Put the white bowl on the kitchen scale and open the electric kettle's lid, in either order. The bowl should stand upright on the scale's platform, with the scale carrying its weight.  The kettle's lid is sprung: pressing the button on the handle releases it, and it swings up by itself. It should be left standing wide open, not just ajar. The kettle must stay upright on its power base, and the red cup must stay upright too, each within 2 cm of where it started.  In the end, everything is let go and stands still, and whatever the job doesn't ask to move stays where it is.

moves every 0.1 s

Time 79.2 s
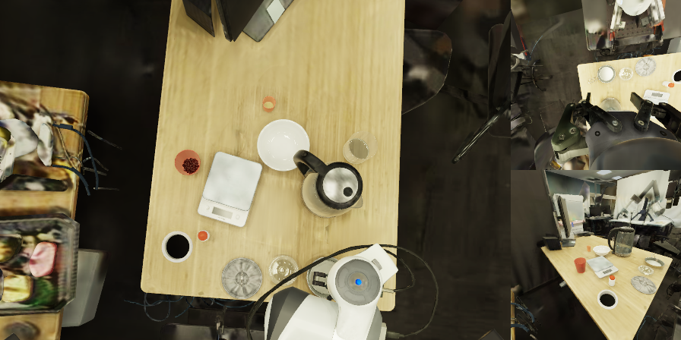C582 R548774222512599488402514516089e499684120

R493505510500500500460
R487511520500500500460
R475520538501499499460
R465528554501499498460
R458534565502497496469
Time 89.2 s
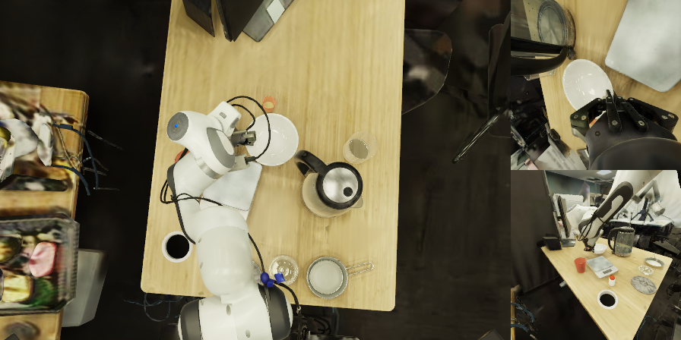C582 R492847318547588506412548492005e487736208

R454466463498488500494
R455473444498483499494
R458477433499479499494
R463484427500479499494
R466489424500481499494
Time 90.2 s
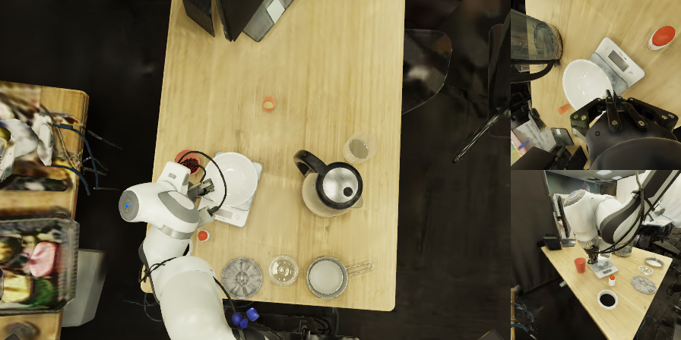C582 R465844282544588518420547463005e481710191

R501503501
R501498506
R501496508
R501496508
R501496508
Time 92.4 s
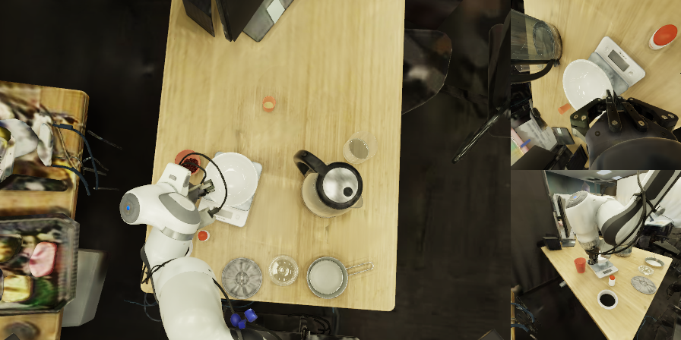C582 R465844283544588520420548464005e480710190

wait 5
R500503500
R500506500
R500507500
R500508500
R500509501
R500508501
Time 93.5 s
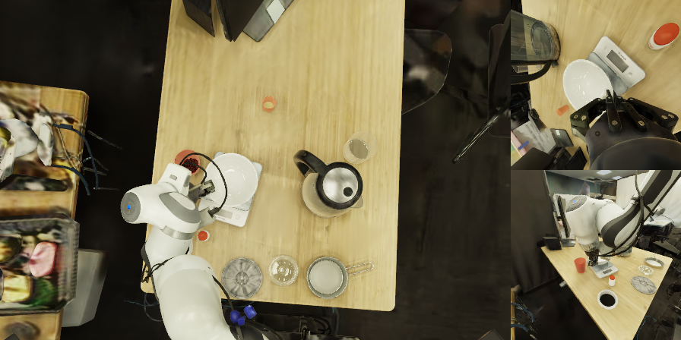C582 R465846282544588519420548464005e480712192

R500508502
R500509502
R500508503
R499508503
R499509503
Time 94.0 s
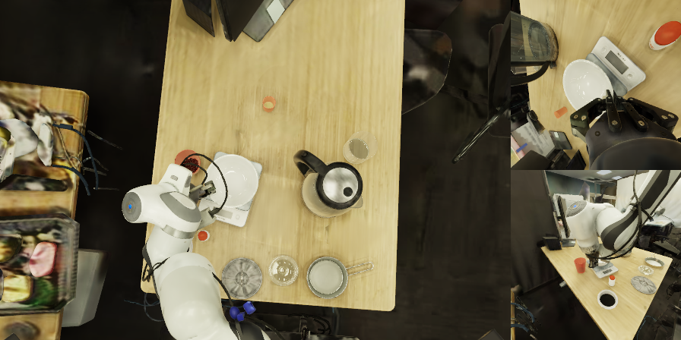C582 R466849282545588518420548464005e479713193

R498508503
R500500500500500500494
hold
hold
hold
R500500500500500500531
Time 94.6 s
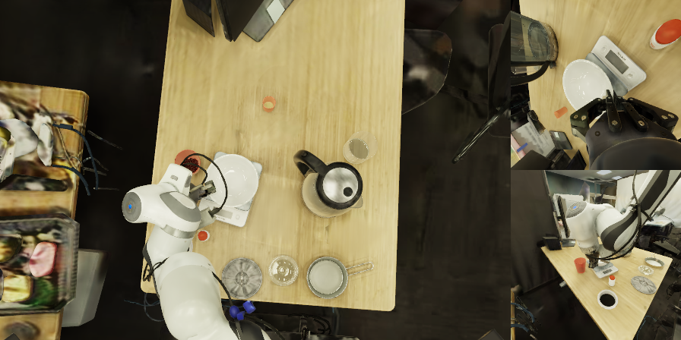C582 R466849282545588518420548464005e479713193

R500500500500500500531
R500500500500500500530
R500501499500500500521
R499501498500500500512
R499501498
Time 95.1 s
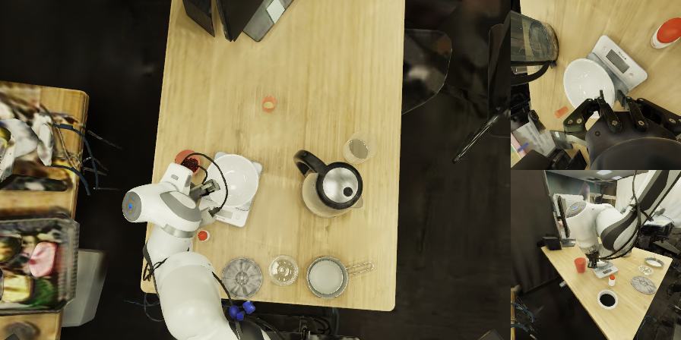C582 R466849283545587518420549465036e479713193

R499501498
R500501498
R500501498
R500501498
R500501498
R500501498
hold
R496494497
R493486496
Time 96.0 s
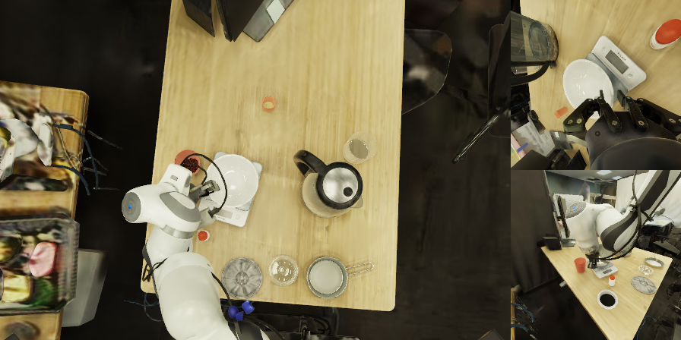C582 R466849282545588518420548465036e479713192

R487472494
R483459493
R489440494500504502500
R497427496500508504500
R514419502501515507500
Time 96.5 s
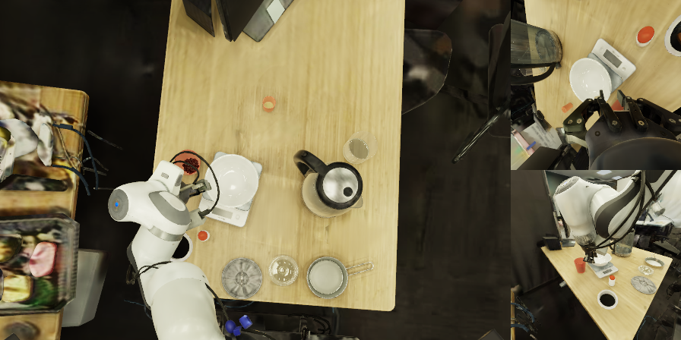C582 R461835282543589517416546472036e480707187

R528417508502520509500
R539422513502525511500
R544429517501527511500
R547438520501528511500
R547445522500529511500
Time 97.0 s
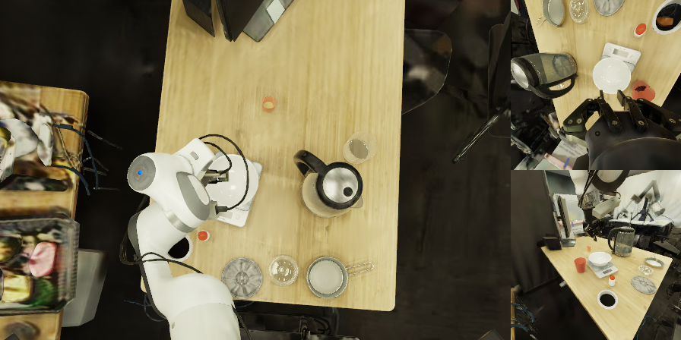C582 R475808288534594507406534505036e488699180

R550452524500530510500
R552457526499532509500
R556461529499533508500
R559466532498533508500
R564477535497532507500
